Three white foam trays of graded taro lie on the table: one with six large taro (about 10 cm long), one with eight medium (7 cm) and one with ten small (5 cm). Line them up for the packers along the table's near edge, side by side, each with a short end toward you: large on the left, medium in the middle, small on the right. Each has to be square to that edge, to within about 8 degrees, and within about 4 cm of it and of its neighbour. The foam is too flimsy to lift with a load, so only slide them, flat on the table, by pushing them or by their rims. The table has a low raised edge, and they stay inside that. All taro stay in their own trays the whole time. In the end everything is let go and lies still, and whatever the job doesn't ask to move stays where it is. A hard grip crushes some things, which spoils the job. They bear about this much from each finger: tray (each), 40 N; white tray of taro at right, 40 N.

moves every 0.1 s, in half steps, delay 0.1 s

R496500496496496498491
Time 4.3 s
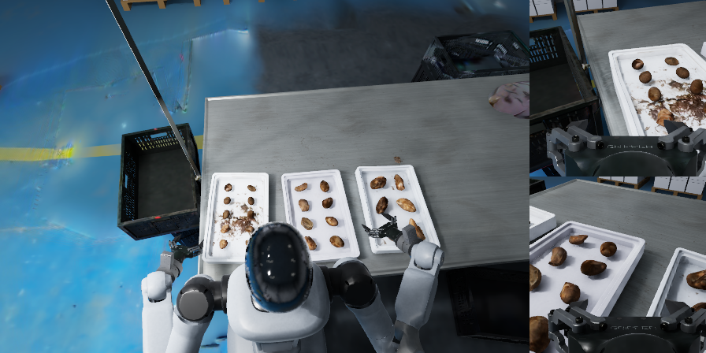C560 R609807375462557573587494549102e600777240 L414806355517557581598501479102e422759207

R493498491494492497491
R484496480487482492482
R479496471483476488482e569438498
R475496471482472484482e577422499
R474502467480470484482
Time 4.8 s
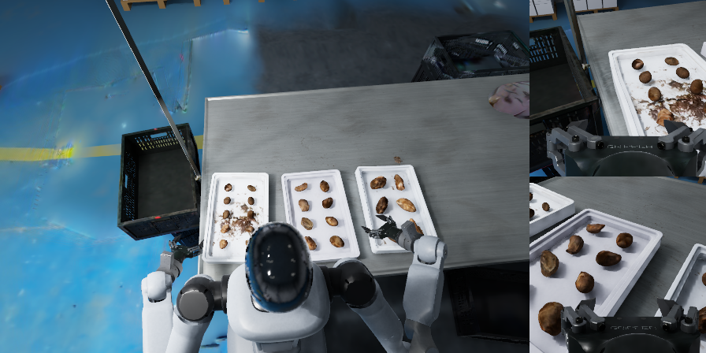C560 R606807370457566561579495561080e609769241 L414806355517557581598501479102e422759207

R472500465480470482482
R474502465482470480482e565418516
R472504467484468480483e564410518
R472508465482468480489
R472508465484470478495
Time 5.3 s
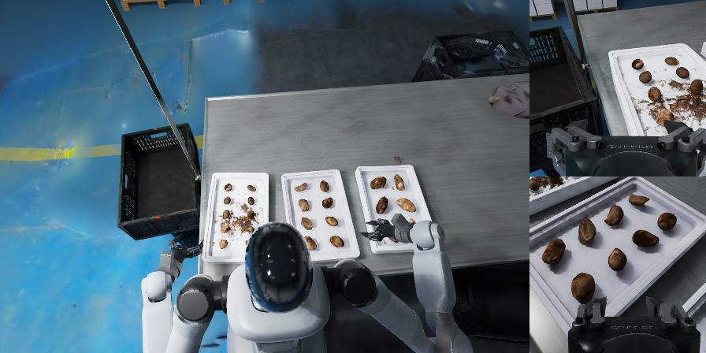C560 R599808361456582537559495581052e625750244 L414806355517557581598501479102e422759207

R472508467487470476500
R470510466488470479500e541426531
R470512466490468479500e540422535
R472518461489468475500
R472518465491468475500
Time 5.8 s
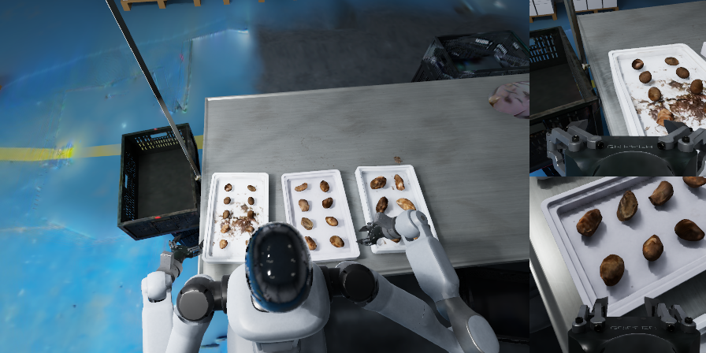C560 R593811353467593517534495594049e635735253 L414806355517557581598501479102e422759207

R466518466493468477500
R468518464495470475500
R468520464497472477500e519456543
R471518468498474482500e517460542
R479516475498478484500
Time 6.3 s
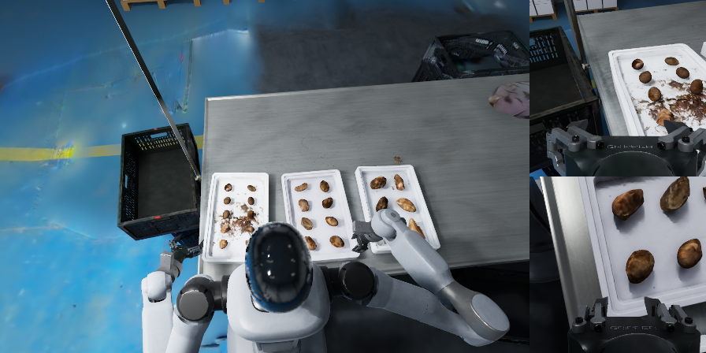C560 R587815345486599507508495600049e640726263 L414806355517557581598501479102e422759207

R485508486499490492500
R487508488499492494500
R491510489499490492500
R487508486499490494500
R491506489501492494500
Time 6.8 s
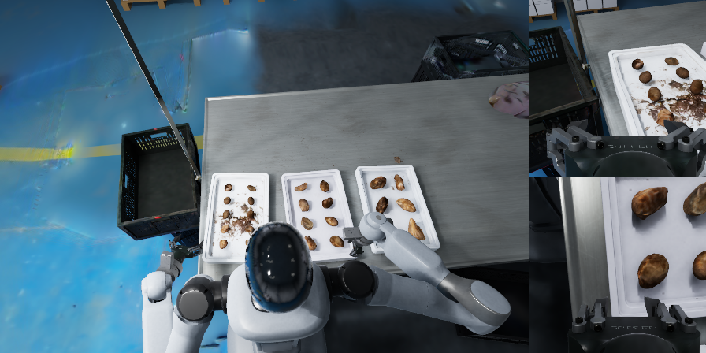C560 R584818342494600505497495600049e642722270 L414806355517557581598501479102e422759207

R493506491501492494500
R491508489500492496500
R491508491500494496500
R491506491498494496500
R495502495
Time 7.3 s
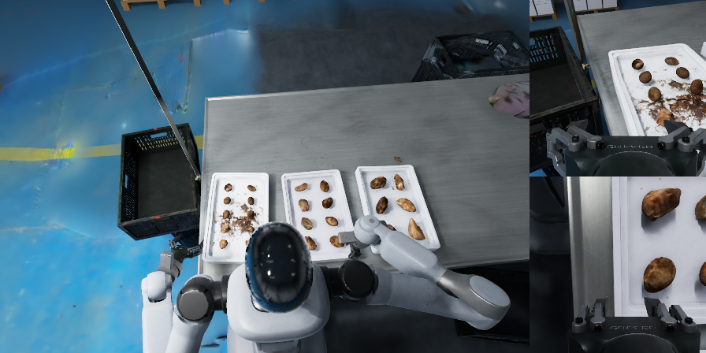C560 R583819340498600505491495599049e643721273 L414806355517557581598501479102e422759207

R496502496
hold
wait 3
R498526500
R498552502
R502570496 Le480480496
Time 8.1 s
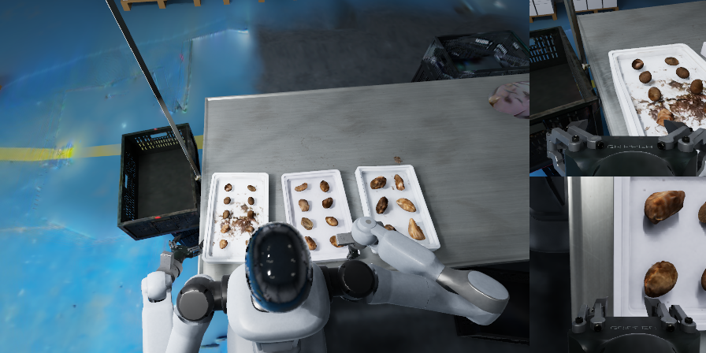C560 R582823340499600506489494599049e644721277 L414806355517557581598501479102e422759207

R505574495 Le474474495
R505548493 L502504498
R505530493498502498491
R502528498500502500491e500508516
R500520496498500500482e501508508 Le474472497
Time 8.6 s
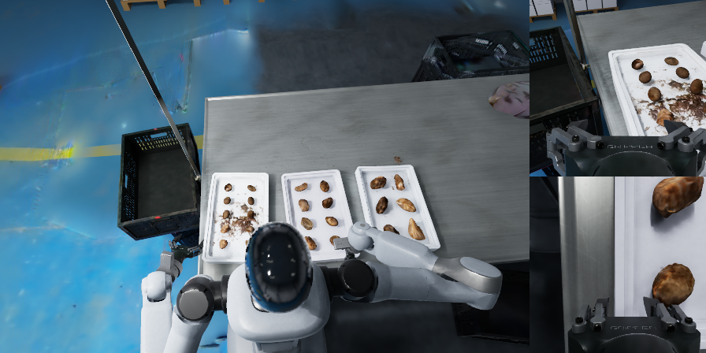C560 R582836340499600505490495599045e645720285 L414806355517557581598501479102e420756207

R502506502500500500482 Le468466496
R502500504500500500482 L500502496
R502500500500500500482
R503494510500500500482
R504488521500500500491 Le474472499
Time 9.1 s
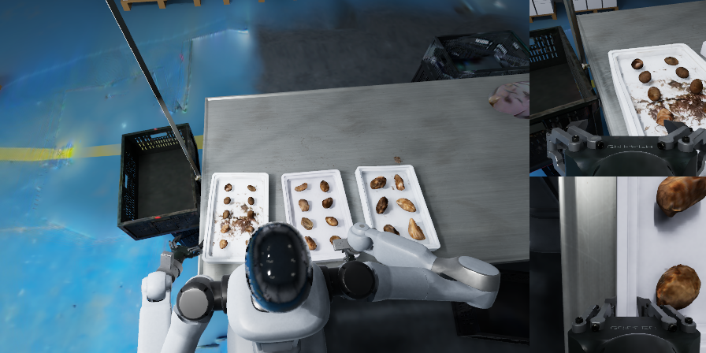C560 R582837340499600505489495599028e645721287 L414806355517557581598500479102e417753207

R503490545500502500491 L495500505498500500491e463472504
R502496567502502500491 L493504505494498501491
R506498583 L489502507496496502482
R508496588 L493496509498498502482e463480510
R505496575 L495496507498500502482e456470511
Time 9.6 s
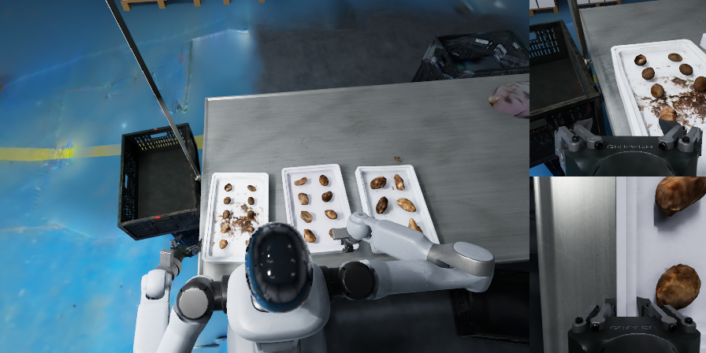C560 R582836350498600503490497600028e644719298 L412807356516559579598500481086e411751208

R505496575 L495500507492500503482
R505496579 L491504511490496503482
R505496579 L492498515494496501482e449478524
R505496579504502498490 L495500511492496501484e438466527
R505496581 L491506509488498503490
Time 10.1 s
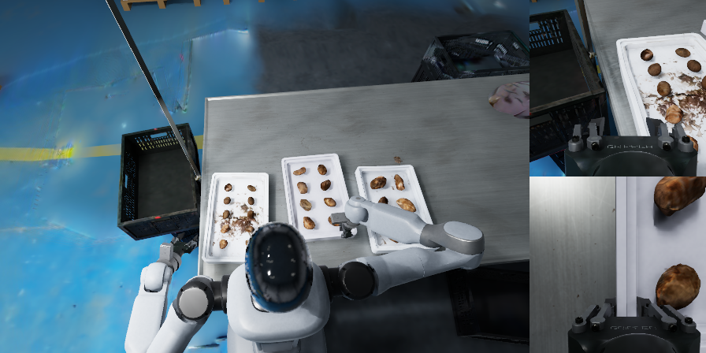C560 R583837367499600503490497599027e642716313 L410808358513565575599500483055e400747213

R505496577 L495502509490498503500
R505496577 L495502511492496503500e452478533
R503496579 L501504510490496501500e431450542
R505494575 L504506504488498503500
R505494575 L502508504488498503500
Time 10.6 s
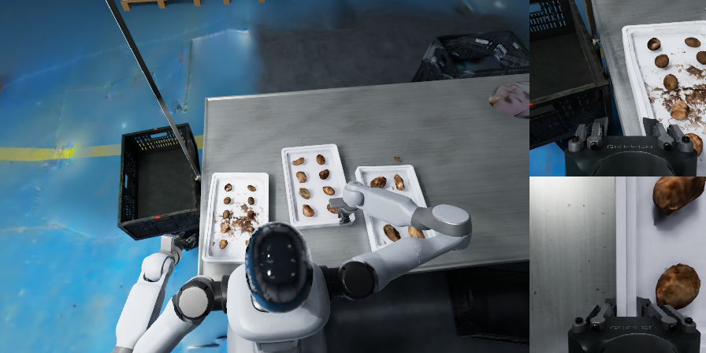C560 R583837383499600503491497599027e637714326 L409809360509573568599500487048e388741222

R505496579e472484551 L503508506488496503500e437444557
R503496575e472484549 L502508504488496503500e443446554
R507494577 L508510501488498503500
R507496579 L512512499488496503500
R505494575 L514510500488496501500e462464554
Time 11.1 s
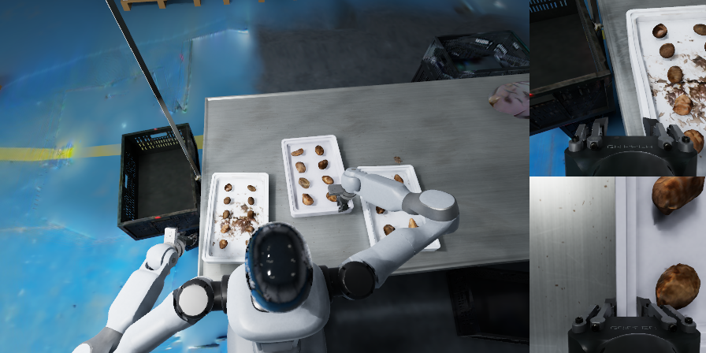C560 R584837400499600503490497599027e630712338 L410811361505580559600500490048e375732234

R505494575 L516510498488498501500e463462558
R503494581 L514510500488496503500
R503494575 L514512500488496503500
R505494577 L521512496488498501500
R505494579 L523514493488496501500e474468565
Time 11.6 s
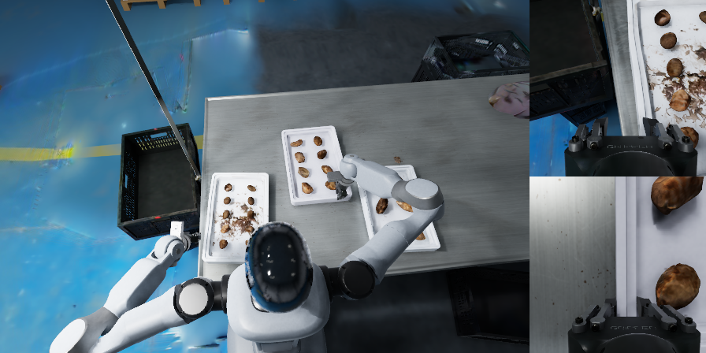C560 R585837416499600503490497599027e622713348 L413814361503586551600500494048e367726248

R503492575 L521514492488496501500e476466564
R505494575 L523514493488498501500
R505494579 L523514493488496501500
R503492575 L519514492488496501500
R505492577e449506538 L515512492490498501500
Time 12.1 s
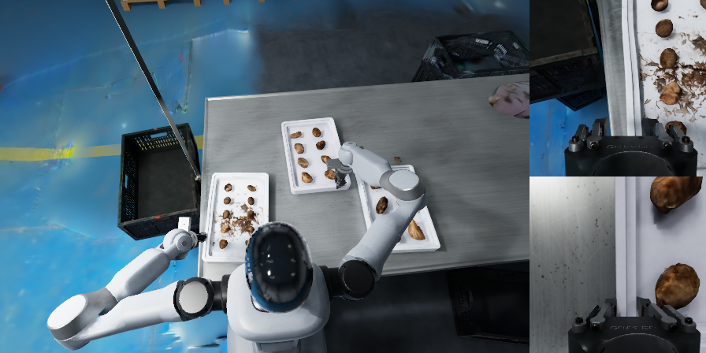C560 R586837433499600503490497599027e613716358 L419816359502591542600500497048e363722262

R507494575504500500490e445508540 L511510493494498501500
R510492572 L511510493494498501500
R509494545 L507508493
R506494539 L505506495
R504494539 L505506495496498502500
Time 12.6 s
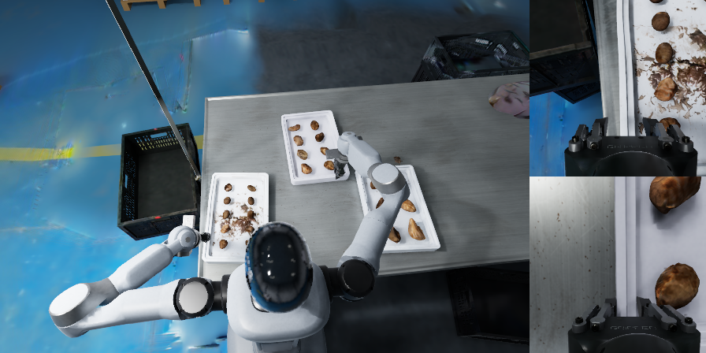C560 R587837446500600504489496599028e602719365 L422817359501593538600500498048e361720269

R501492540 L507508493
R502492534 L505506493
R501494528 L503508492496498500500
R501494524e472500513 L505506493
R499494522e474498513 L503506494
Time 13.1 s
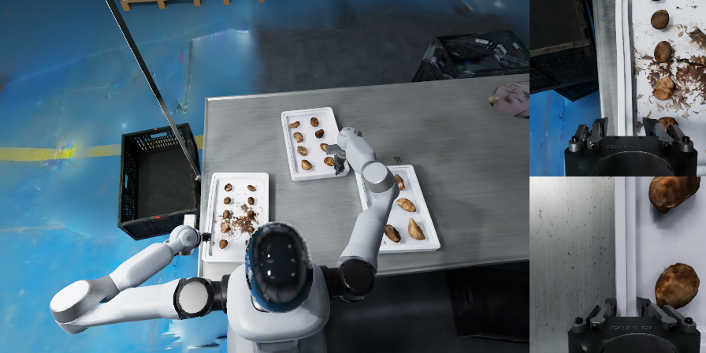C560 R587837452499600504490496599028e596723369 L423818359501593537600500498048e361720271

R505492523 L503506494
R504492521 L503506492
R504494519 L503506492496498502500
R502494516 L503506492
R501494512 L503506494
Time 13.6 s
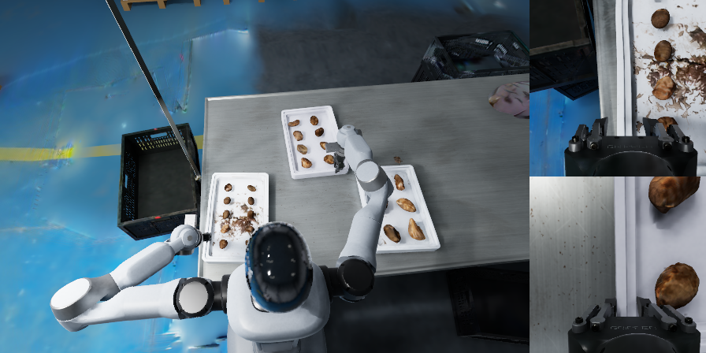C560 R587837455500600504489496599028e591724371 L423818359500593536600500499048e361720273

R499492510 L501506494
R499492510 L501506494
R499492508 L501504494
R499494506 L500502496
R500496504
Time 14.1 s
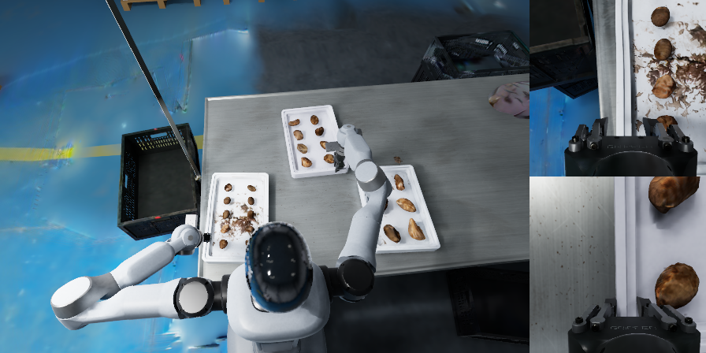C560 R587837456500600504490496599028e590724371 L423819358500594535600500499048e361720274

R500496504
R500498504
hold
hold
hold
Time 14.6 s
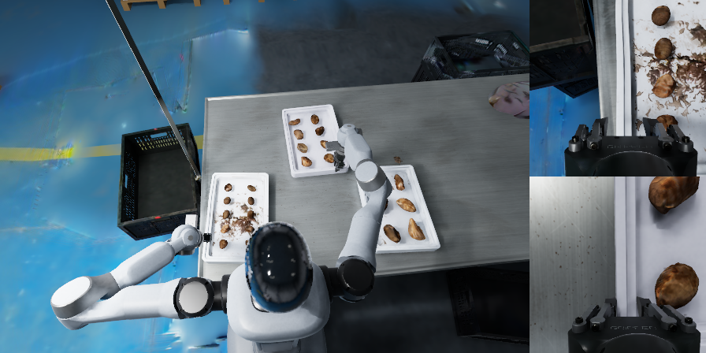C560 R587836456499600505490495599028e590724371 L423819358500594535600500500048e361720274

hold
R500502500500498500522 L500528498
R500504500500498500522 L500554498
R500476496498498500517 L495572495
R499450492498498500505 L494574497
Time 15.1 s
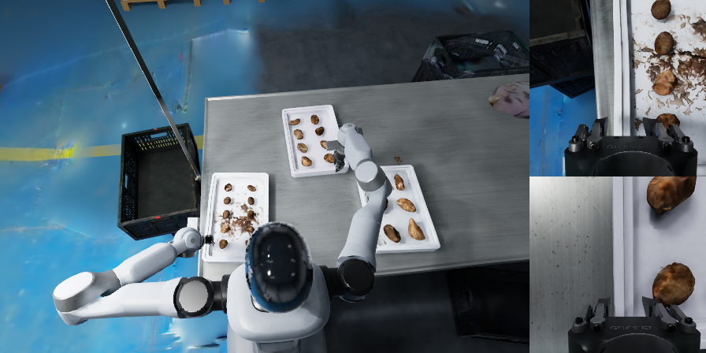C560 R587835457499600506490494599046e591723371 L424826358500593536600500499048e361719278

R502456496 L492550497
R503456494 L492530499498498500491
R501448490 L496524504500498500491
R502452496 L496520502500500500492
R515480490498506500500 L496508502500500500482
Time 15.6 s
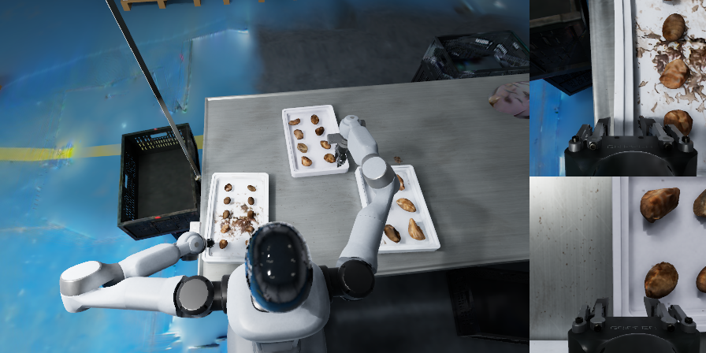C560 R587821458499600506490494599048e594715369 L424836357500594535600500500040e361719286

R524500481496510502500e513488493 L496502504500500502482e501490512
R547498473497518506500 L496500502500500502482e501490510
R566494467497526506500 L496500504500500500483
R547498475498518504500 L498500504502500500491
R541500475498516504500 L503494510502498502491
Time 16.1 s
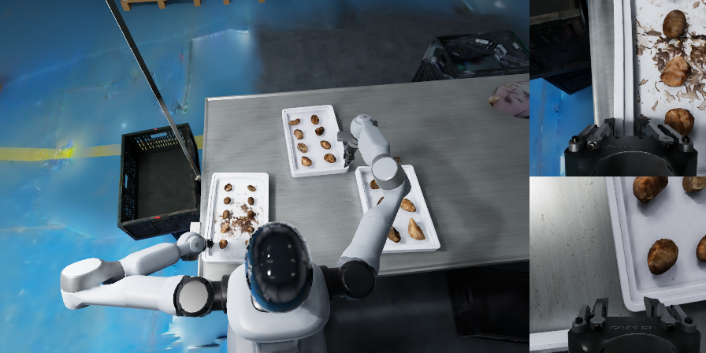C560 R596818454496600506505495600048e601711365 L423837357500594534600500500027e361718288

R548498469497522508500 L506490517500498502491
R554498472499520506500 L506490517
R552498472499522506500 L512492534502498502490
R550498470499526508500 L521494549502494502490e515484580
R551498474497522506500 L515494546
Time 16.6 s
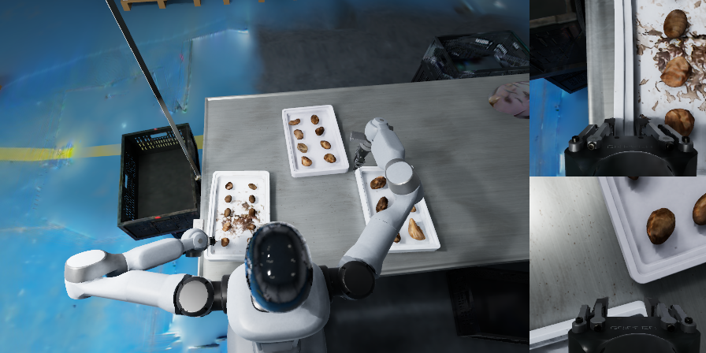C560 R608817448491599507524496597048e610710359 L427836361498594533600501502027e362717296

R547500473499520506500 L514494552504496500490
R552500472499524506500 L521496565502494500490
R554500470499522506500 L518494567504494502490
R549500474499520506500 L514494568504494502490
R552500472501524506500 L516496572
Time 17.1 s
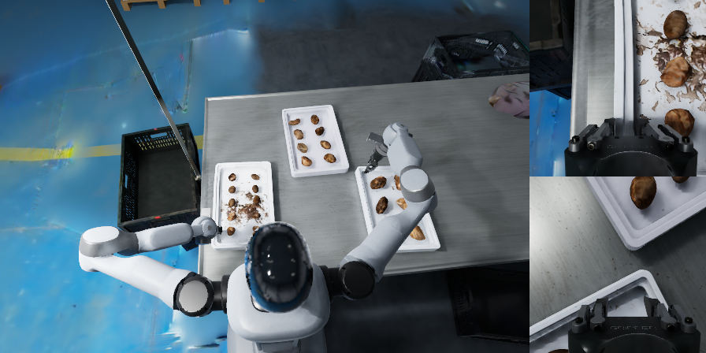C560 R621816442488599509544497590048e618710352 L433836373497594533600501506027e367715314

R551502474501522506500 L512494570504496500490
R550502472499522506500 L510494572504494500490e532482556
R554502472499526506500 L511494576e537480561
R553502474502522504500 L505492575504496502490
R555502474502522504500 L501492575
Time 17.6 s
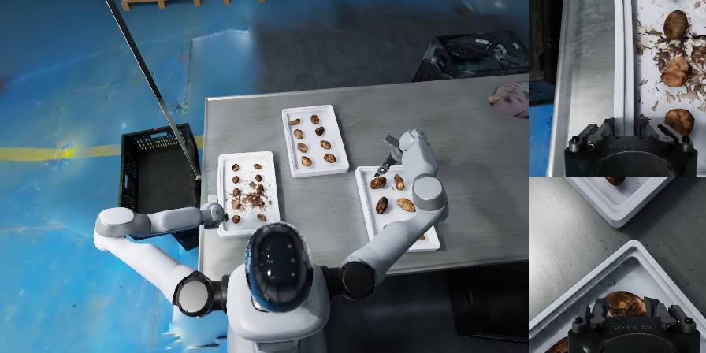C560 R635815436485598513562499578048e625711344 L438837388496594533600501510027e375713329

R552504472501524506500 L503492581
R551506474502522504500 L501492575504496502490
R554506472502524504500 L501492575
R556506470501526506500 L503492581
R554508470502522504500 L499490576
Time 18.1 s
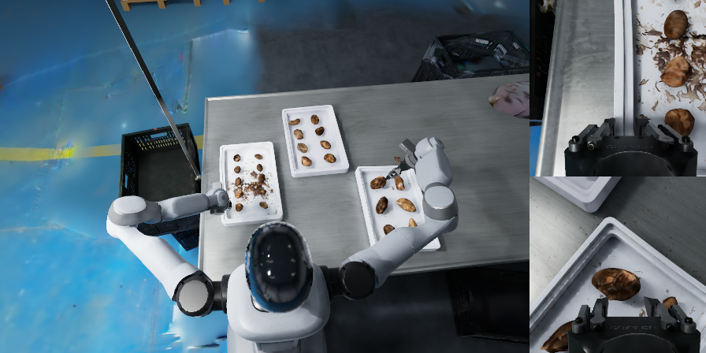C560 R648815431484597519577500563048e631712337 L441837404495594533599502511027e383713338

R556508472502524502500 L495490576504496500490e534486534
R554508472502526504500 L499492580e540488537
R550510472502522504500 L495488576
R554510470502522502500 L491490575
R556510470502526502500 L496490582502496502490
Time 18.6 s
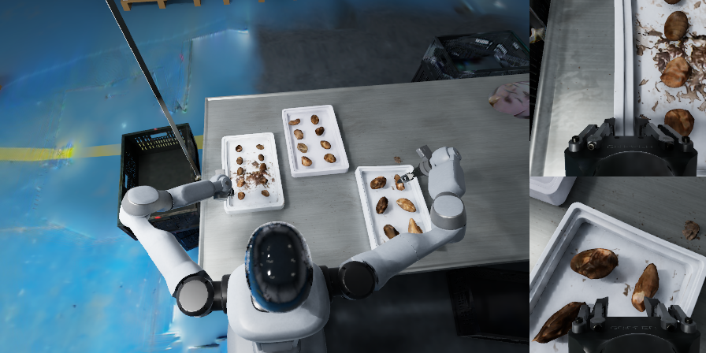C560 R660816425486596524588501547048e635714330 L443837418495594533599501512027e390713346

R554512472502524502500 L495488578
R554512472502522502500e508500485 L493488580
R556512470504524502500e506500485 L493488582
R556512468502522500500 L493488578
R552514468500522502500 L491488577
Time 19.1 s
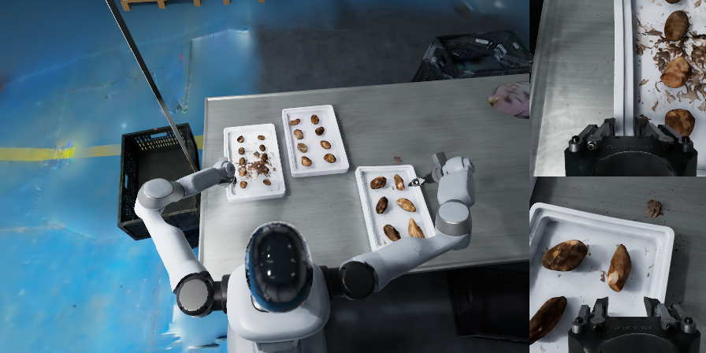C560 R675817419490594531597502525048e637715325 L445837436495594533599501513027e401716354

R547514473500520502500 L493488580
R547512473502518500500 L493488574
R528508481500512500500 L490486549
R514508487500506500500 L487486541e529490513
R507506495500504500500 L491486543e533492514
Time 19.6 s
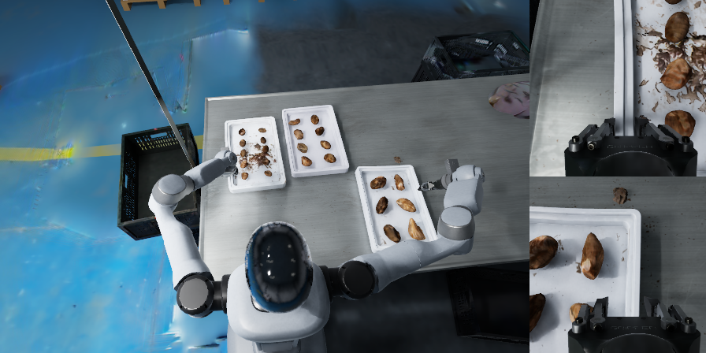C560 R685819415494594534599503510048e639716322 L446837449495594533599501514027e410719359

R507508491e498494504 L491486543
R507508491500504502500 L490486537
R509506491 L488486533
R507504493 L489486529
R505506491498502500500 L491486525
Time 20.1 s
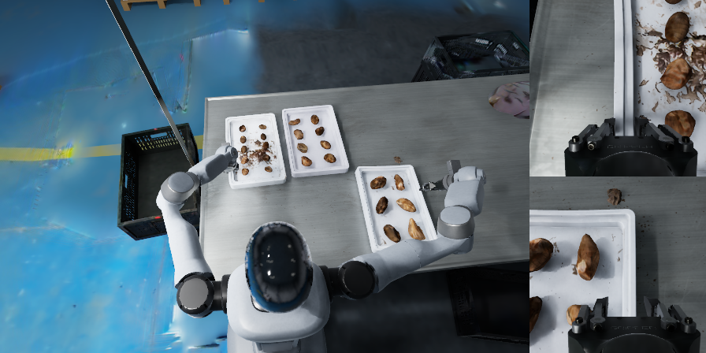C560 R686819414494594535600503507048e639716322 L446838456494594533599501514027e416720362

R503506492 L491486523
R501506494 L493486523
R503506494500502500500 L493486523
R503506494e497490506 L493486521
R499506494e497490506 L492486517
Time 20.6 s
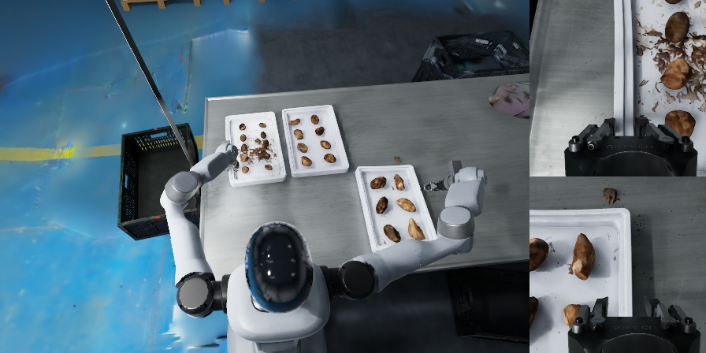C560 R688819414495593536600503505048e639716322 L446838458494594533599501514027e419722363

R501506492 L492486513
R496506496 L492486513
R496506496 L493486511
R496506496 L491486511
R500504496 L493486511
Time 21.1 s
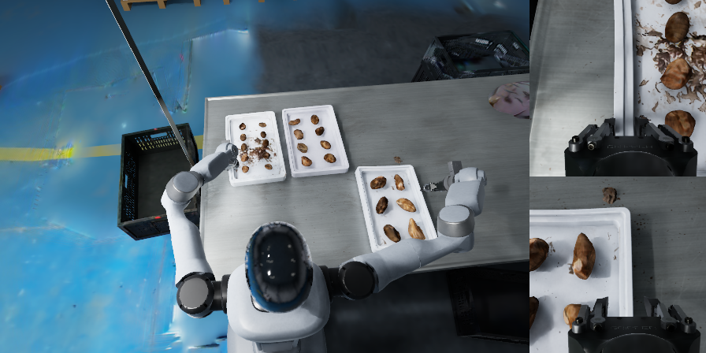C560 R688820413496594535600503505048e638715323 L446837459494594533599501514027e419722363

R500502496 L495490507
L497494506
L500496502
hold
hold
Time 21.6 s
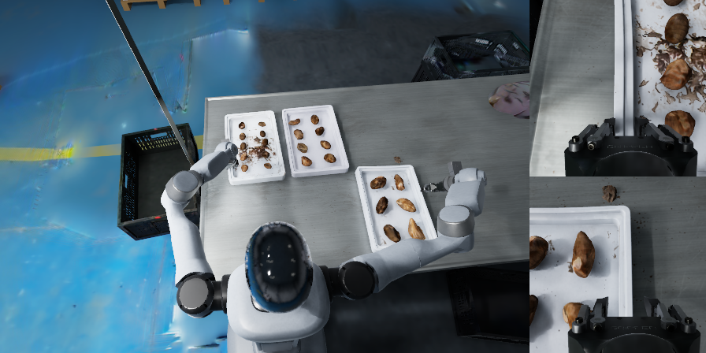C560 R688820413496594535600503505048e638715323 L445836460493594534599502514027e419721363

hold
hold
R499504510 L500502500500498500522
R498508520 L500506500500498500522
R499528526 L500476498500500500518
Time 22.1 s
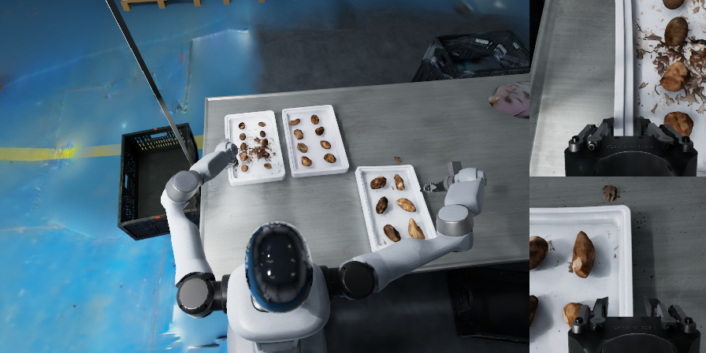C560 R687821414495594535600503505048e638716324 L445836461493594534599502515037e419720363

R501548522 L502446496500500500505
R505538509 L504454498
R506540503 L506458497
R504552504 L503450490
R500554500e478536534 L502444500
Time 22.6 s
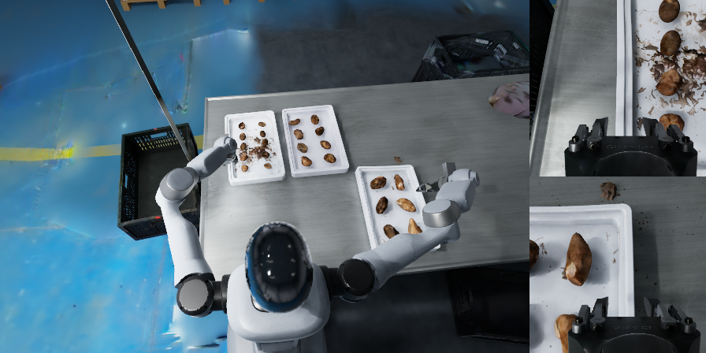C560 R687830418495593535600503505048e634723332 L445824461493594534599502515048e416715362

R502540500498500498491e481528528 L506476497
R511534495496498496491 L505502493
R504520498500500498482 L503506494
R506506501500500498482 L500506496
R500498502500500500482 L500506496
